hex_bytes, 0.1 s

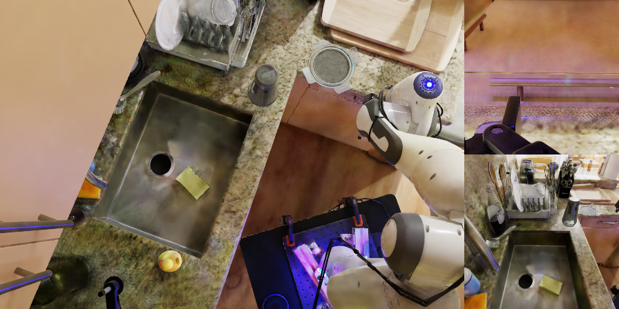R 491 1163 339, 8 99 11, -94 4 35, 89. Camera 1387, 0 99 16, 100 0 0

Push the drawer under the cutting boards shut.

done
